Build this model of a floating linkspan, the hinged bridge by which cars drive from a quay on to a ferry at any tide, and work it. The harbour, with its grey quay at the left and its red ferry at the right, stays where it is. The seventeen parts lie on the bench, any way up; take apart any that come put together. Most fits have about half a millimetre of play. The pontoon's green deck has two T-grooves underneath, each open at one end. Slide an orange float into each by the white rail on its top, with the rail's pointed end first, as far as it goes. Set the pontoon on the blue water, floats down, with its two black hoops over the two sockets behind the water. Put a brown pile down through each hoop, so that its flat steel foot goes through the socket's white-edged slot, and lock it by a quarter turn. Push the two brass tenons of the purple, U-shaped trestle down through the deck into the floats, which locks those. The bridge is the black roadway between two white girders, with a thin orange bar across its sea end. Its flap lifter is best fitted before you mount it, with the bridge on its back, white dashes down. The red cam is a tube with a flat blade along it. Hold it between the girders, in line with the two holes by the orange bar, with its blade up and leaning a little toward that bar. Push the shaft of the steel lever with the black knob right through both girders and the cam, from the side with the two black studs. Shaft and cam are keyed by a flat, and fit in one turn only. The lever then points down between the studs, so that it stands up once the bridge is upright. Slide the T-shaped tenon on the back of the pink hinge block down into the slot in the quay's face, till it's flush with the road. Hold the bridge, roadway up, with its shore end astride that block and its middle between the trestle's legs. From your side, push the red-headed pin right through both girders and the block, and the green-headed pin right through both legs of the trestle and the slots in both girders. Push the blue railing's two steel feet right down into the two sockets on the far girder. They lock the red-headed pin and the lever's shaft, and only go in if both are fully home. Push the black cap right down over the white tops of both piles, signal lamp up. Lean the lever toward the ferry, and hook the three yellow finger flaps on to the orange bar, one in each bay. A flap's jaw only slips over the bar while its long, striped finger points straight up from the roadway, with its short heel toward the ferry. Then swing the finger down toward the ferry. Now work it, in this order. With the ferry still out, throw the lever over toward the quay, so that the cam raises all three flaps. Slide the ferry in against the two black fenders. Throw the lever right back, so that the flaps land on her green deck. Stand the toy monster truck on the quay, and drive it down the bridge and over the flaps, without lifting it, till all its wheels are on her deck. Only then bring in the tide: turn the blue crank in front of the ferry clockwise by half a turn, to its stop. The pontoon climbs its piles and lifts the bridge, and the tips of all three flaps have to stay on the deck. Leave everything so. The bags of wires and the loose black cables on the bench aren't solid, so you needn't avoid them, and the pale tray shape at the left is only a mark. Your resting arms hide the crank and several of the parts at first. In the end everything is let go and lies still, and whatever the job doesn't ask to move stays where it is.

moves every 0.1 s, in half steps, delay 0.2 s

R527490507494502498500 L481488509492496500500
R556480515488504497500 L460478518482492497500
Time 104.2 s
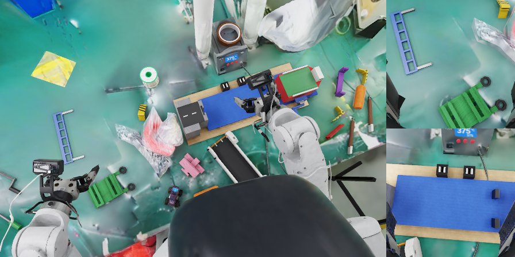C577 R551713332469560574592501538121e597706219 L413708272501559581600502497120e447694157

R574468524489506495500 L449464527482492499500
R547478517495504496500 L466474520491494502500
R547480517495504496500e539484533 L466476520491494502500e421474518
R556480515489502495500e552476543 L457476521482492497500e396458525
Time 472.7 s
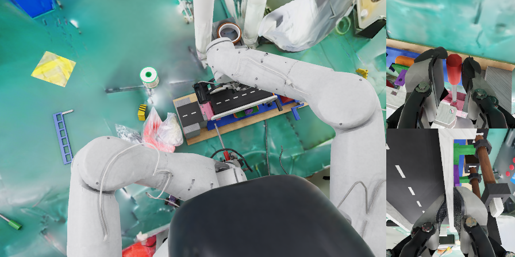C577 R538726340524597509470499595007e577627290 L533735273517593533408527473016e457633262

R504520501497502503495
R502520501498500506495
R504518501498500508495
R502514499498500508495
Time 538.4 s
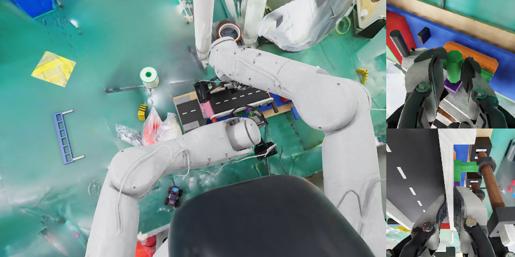C577 R538732341518598506471500596007e571625290 L559738311538584539417550475016e467655258

L491500518
L491500518
L491498516
L489498516
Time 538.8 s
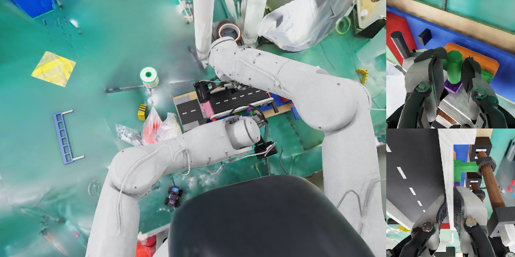C577 R538732341518598506471500596007e571625290 L559739311539584538417550475016e467654258

L489500516
L490500514
L490500514
L490500514
L490498514
L491498512
L491500510
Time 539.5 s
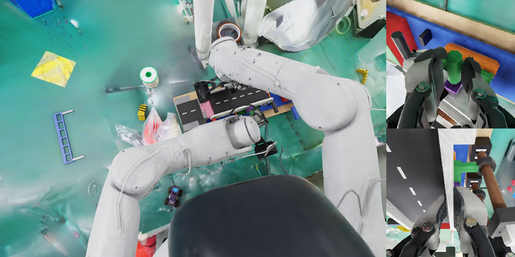C577 R538732341518598506471500596007e571625290 L559739312539584538417550475016e468654258

L492500508
hold
hold
hold
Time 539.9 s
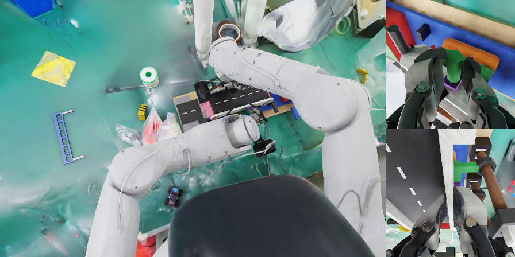C577 R538732341518598506471500596007e571625290 L558738313538583540417550475016e468654258

hold
hold
L500500500
L499500502
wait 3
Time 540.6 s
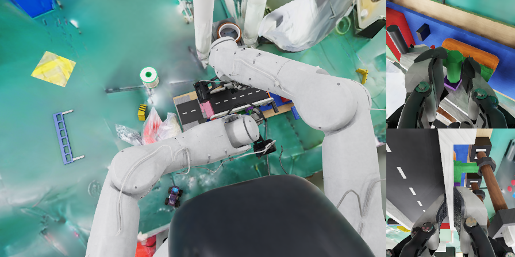C577 R538732341518598506471500596007e571625290 L558738313538583540417550475016e467654258

hold
L499500502500500500514
L499500502500500500514
L502500499500500500509
L505500497
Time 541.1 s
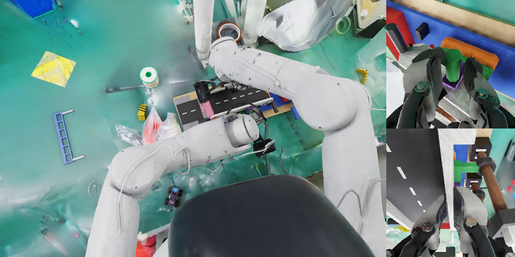C577 R538732341518598506471500596007e571625290 L557738314538584540417550474023e467654258

L503500497
L503500497
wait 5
R500502500 L495488495
R500504500 L489474489
L483456485
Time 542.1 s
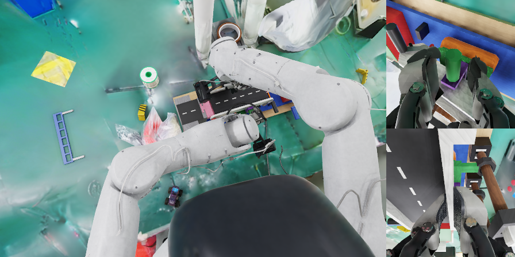C577 R538732341518598506471500596007e571625290 L557738313538584540417550474028e466654259

L482452483
L487458486
L492464492
L495466496
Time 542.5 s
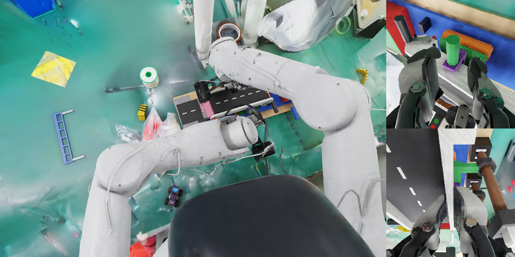C577 R538733341518598505471500596007e571626290 L554730310538584540417549474028e461651260

L496470499e492466508
L496476499e496462507
L493480504
L496484501
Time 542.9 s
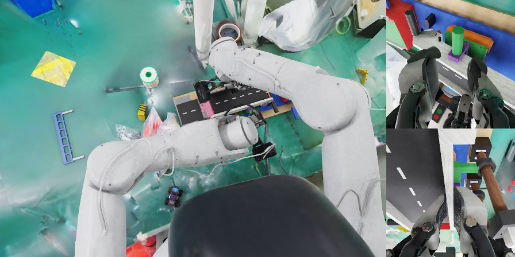C577 R538733341518598506471500596007e571626290 L553725309538584539417550474028e458647261

L496486501
L498486501
L498486501e501470504
L498488501e503468505
